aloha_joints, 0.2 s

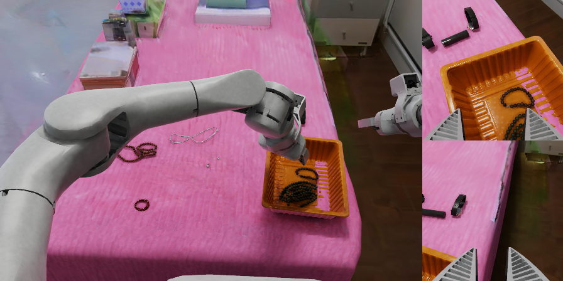R joints 26 -74 -75 -96 97 -45 -15, 712 -358 153, 70 12 -71, 18 -98 1, 35. L joints -40 13 94 -79 -131 39 52, 625 -139 113, 48 -25 -84, -48 -88 -1, 76. Camera -57 21 805, 72 5 -69, 5 -100 -2
[-0.693, 0.224, 1.643, -1.379, -2.289, 0.677, 0.901, 0.63, 0.448, -1.295, -1.308, -1.671, 1.689, -0.791, -0.270, 0.30]

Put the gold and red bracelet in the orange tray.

[-0.705, 0.363, 1.637, -1.527, -2.292, 0.697, 0.892, 0.65, 0.448, -1.295, -1.308, -1.671, 1.689, -0.791, -0.270, 0.31]
